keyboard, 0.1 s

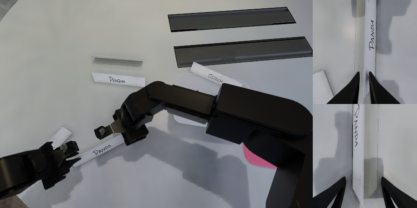R -94 540 118, -34 92 -19, -49 0 87, 58. L -235 521 41, 37 88 29, 50 7 -86, 15. Camera 562, 2 92 39, 100 -2 0

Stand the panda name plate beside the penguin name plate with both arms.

R> x1 L> x15
